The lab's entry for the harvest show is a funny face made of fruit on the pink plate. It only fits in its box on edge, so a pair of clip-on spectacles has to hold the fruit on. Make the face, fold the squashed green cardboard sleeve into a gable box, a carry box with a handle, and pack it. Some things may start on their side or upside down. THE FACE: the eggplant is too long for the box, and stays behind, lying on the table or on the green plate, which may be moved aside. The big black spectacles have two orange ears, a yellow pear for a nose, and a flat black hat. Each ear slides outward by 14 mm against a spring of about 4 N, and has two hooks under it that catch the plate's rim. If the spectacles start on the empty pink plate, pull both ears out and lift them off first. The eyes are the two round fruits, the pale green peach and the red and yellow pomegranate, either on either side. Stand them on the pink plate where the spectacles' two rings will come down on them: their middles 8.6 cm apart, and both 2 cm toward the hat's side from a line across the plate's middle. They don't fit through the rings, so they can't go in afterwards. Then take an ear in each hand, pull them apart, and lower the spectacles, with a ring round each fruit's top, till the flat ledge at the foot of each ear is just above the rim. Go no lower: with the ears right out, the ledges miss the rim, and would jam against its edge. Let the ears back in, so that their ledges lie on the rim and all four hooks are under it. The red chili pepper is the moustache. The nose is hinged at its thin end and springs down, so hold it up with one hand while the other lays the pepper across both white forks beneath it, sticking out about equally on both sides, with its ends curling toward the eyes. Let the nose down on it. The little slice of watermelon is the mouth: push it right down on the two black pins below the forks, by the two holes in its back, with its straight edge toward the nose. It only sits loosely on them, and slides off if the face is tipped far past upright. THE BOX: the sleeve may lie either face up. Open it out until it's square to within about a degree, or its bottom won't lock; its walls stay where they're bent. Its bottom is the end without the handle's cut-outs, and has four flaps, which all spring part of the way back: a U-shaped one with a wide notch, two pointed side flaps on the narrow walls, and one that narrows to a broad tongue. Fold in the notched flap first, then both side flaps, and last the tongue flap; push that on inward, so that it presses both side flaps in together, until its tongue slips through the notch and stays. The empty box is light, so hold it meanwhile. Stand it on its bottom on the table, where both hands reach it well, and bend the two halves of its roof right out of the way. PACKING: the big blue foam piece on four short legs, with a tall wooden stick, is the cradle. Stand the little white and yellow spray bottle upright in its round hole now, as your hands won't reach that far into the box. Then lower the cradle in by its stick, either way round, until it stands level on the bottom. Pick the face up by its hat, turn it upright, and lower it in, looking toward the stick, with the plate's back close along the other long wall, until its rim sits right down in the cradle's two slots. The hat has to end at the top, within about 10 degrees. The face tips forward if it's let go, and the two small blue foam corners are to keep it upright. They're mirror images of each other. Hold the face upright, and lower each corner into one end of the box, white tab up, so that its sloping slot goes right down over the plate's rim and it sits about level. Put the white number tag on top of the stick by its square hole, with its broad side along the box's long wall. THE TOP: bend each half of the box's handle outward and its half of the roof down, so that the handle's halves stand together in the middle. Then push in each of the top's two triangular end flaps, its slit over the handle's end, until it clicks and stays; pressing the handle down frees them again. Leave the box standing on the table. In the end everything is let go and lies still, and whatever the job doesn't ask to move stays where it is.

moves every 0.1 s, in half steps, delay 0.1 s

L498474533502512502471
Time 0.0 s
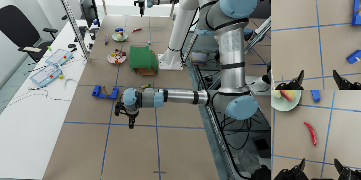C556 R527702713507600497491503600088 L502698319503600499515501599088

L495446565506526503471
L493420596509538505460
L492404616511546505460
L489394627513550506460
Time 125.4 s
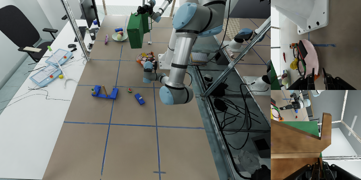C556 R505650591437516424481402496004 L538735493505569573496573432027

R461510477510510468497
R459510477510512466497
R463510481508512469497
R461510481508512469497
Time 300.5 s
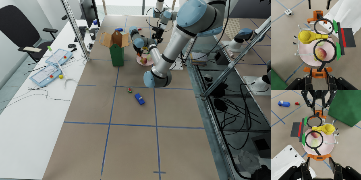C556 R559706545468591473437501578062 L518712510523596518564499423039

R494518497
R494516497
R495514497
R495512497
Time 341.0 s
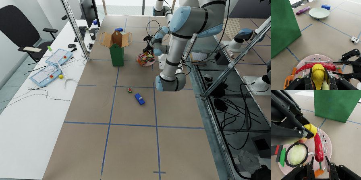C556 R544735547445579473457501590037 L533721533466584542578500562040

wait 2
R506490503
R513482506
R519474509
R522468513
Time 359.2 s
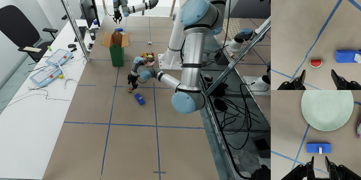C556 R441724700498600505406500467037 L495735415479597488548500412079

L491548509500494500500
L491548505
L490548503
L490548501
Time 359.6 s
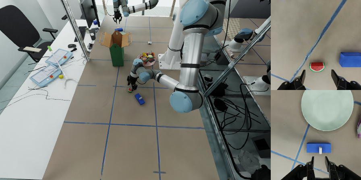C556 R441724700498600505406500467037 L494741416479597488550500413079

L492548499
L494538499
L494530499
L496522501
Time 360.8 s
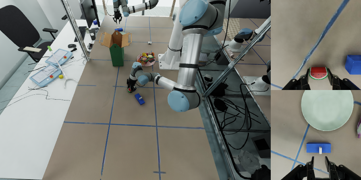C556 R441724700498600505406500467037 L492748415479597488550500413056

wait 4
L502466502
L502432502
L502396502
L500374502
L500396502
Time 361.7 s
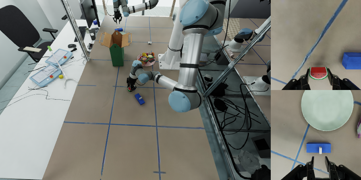C556 R441724700498600505406500467037 L492740415479597487550500413056

L500426502
L502456502
L502478502
L502488502
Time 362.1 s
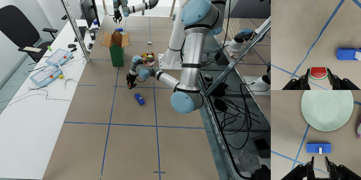C556 R441724700498600505406500467037 L492732415479597487550500414056

L500494502
L500496502
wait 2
L500496516502504500490
L497486555502512498490
L495470612501528496490
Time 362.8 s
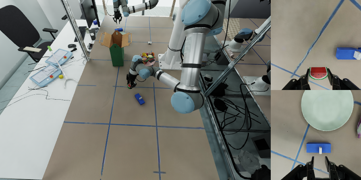C556 R441724700498600505406500467037 L492731415479597488550500413056

L498450680501544494490
L505424744499562494490
L508432707499554494490
L519408742499564494490
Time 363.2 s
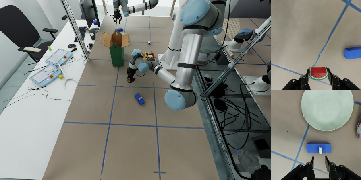C556 R441724700498600505406500467037 L491726434479597491536499407056

L537382767501574496490
L534400717501562496490
L552372743501572496490
L543402678502554498490
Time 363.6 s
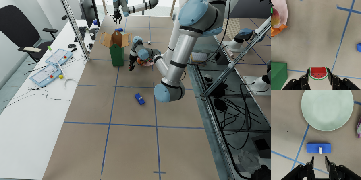C556 R441724700498600505406500467037 L494714463480598497509499400056

L560372702502564498490
L578344715502572500490
L568370674502560500490
L583350678502566500490
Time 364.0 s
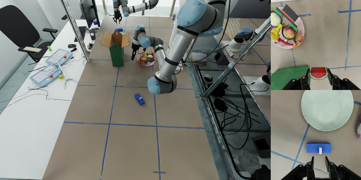C556 R441724700498600505406500467037 L501700487481598503482499402056

L590342667502568502490
L594338657504568501490
L589348635504562501490
L570380599502548502490
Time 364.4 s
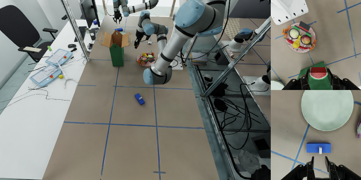C556 R441724700498600505406500467037 L511681507482598509456500410056

L549420564502532502490
L529452536502518500490
L517476520500510500490
L510488511
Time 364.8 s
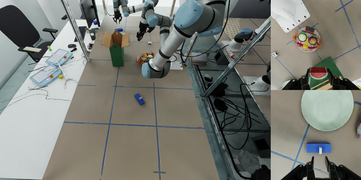C556 R441724700498600505406500467037 L517670517483598512442501418056

L507494505
L505498503
hold
hold
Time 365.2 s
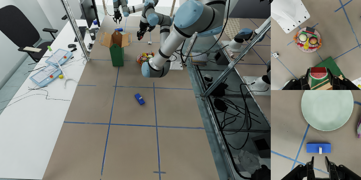C556 R441724700498600505406500467037 L518669517484598512441501419056

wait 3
L499510510
L496542533500506502490
L495590563500514502490
L495650594501522504490
L501706613501530504490
L512750619503534504490
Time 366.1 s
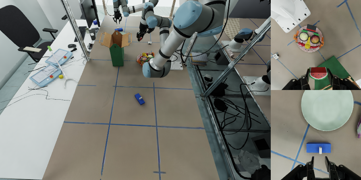C556 R441724700498600505406500467037 L518678524484598514437500422056

L514706591502528502490
L527718581502528502490
L537716566503526504490
L542708555501526504490
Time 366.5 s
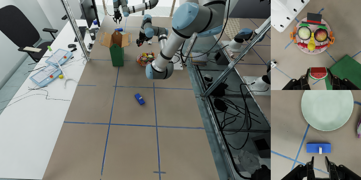C556 R441724700498600505406500467037 L520704537484597517428500431056

L538676539501522504490
L527624522500514502490
L517576510500508500490
L508542503
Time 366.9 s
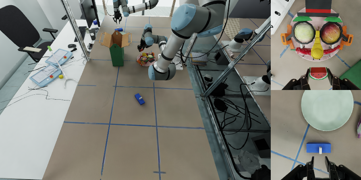C556 R441724700498600505406500467037 L524725543485597519422500438056

L504522499
L502514498
L499510496
L499508496
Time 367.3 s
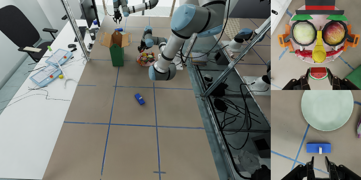C556 R441724700498600505406500467037 L525728544485597519421500439056

L499506496
L499506496
L499504496
L499504496
L500502498
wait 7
L500504498
L499506496
L501506496
L501506496
L502506498
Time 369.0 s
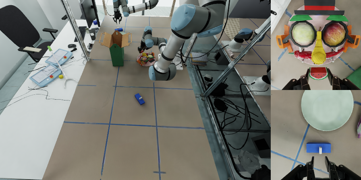C556 R441724700498600505406500467037 L525729543485597519421500439056

L504506497
L504508497
L504508497
L502508498
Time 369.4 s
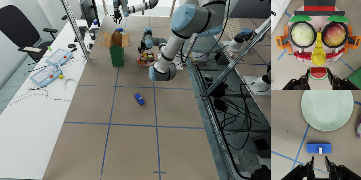C556 R441724700498600505406500467037 L525730543485597519421500439056

L502508498
L502508498
L502508498
L502508498
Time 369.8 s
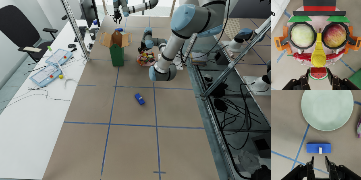C556 R441724700498600505406500467037 L525731542485597519421500439056

L502506498
L502506500
L502506500
L502508500
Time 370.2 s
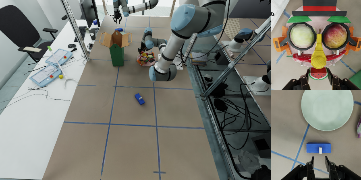C556 R441724700498600505406500467037 L526732542485597519421500439056

L500508500
L500508500
L500508500
L500508500
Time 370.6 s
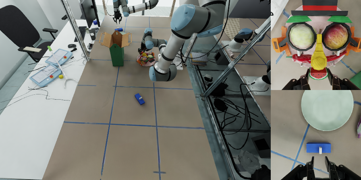C556 R441724700498600505406500467037 L526733542485597519421500439056

L500508500
L500508502
L500508502
L500508502
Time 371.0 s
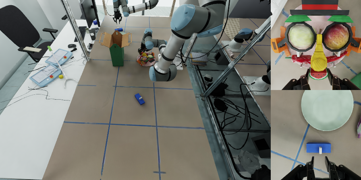C556 R441724700498600505406500467037 L526734542485597519421500439056

L500508502
L500508502
L500508502
L500508500
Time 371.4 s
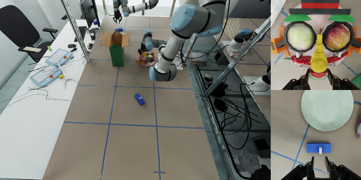C556 R441724700498600505406500467037 L526735542485597519421500439056

L500508500
L500508500
L502508500
L502508500
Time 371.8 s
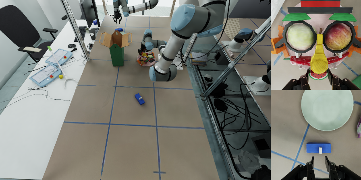C556 R441724700498600505406500467037 L526736542485597519421500439056

L502508500
L500508500
L500508500
L500508500
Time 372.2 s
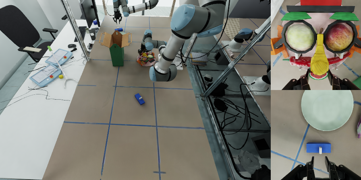C556 R441724700498600505406500467037 L526737542485597519421500439056

L500508502
L500508502
L500508502
L500508502
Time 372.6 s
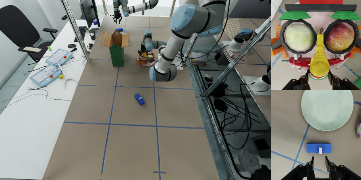C556 R441724700498600505406500467037 L526738542485597519421500439056

L500506502
hold
hold
hold
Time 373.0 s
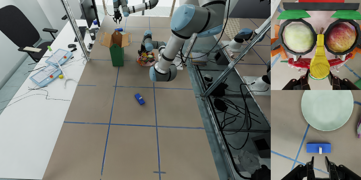C556 R441724700498600505406500467037 L526739542485597519421500439056

hold
hold
L502500500500500500514
L502500500500500500514
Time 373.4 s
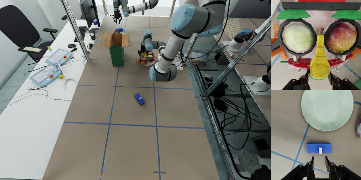C556 R441724700498600505406500467037 L526739542485597519421500439056

L502498500500502500514
L502498500500502500514
L502498500500502500513
hold
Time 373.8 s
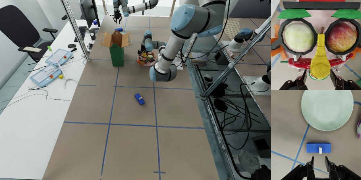C556 R441724700498600505406500467037 L526739542485597519421500439071

hold
hold
hold
hold
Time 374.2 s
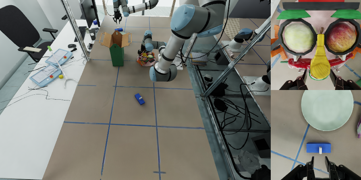C556 R441724700498600505406500467037 L526739542485597519420500439070

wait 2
L498456500
L498410500
L504380485508490497500
L512366472518480496500
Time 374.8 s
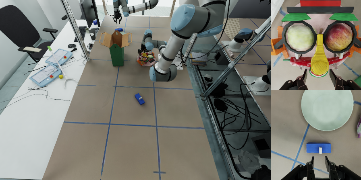C556 R441724700498600505406500467037 L526733542485597519421500439070

L522374457527470492500
L528388442535462489500
L533400435539458487493
L535406431543456486493
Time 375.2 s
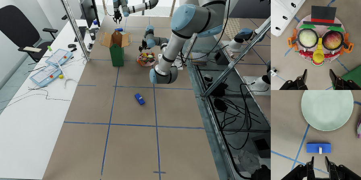C556 R441724700498600505406500467037 L528719537485595527428508432070

L537408428544456482491
L537410428544456480490
L539412428543456478494
L539412428543458476500
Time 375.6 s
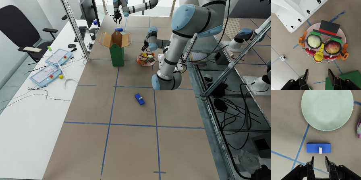C556 R441724700498600505406500467037 L533709529486590541442526422062

L534430437539462476495
L531446443535468479500
L528460452532472480500
L523472461526478482500
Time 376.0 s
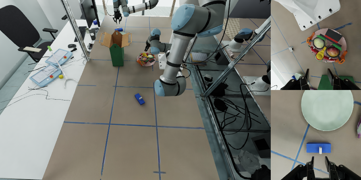C556 R441724700498600505406500467037 L537700521486584553458543420058

L521486463524480483500
L521496463524480483500
L521504463524480483500
L519508465522482485500
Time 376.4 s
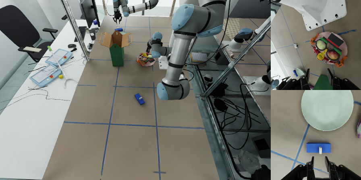C556 R441724700498600505406500467037 L539698516487579560469554422057

L518516467520482485495
L516524468518484485495
L516530470518484485495
L516534470518484485490
